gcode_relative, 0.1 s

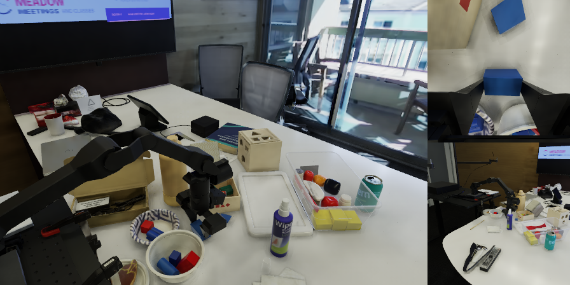R 492 -28 25, -4 0 -100, -8 -100 0, 59. Camera 126 -509 638, 59 66 -46, 74 -67 -1

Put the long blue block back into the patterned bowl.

G91 G1 X0.1 Y0.1 Z6.1 A0.0 B0.0 C-0.2 S53.4
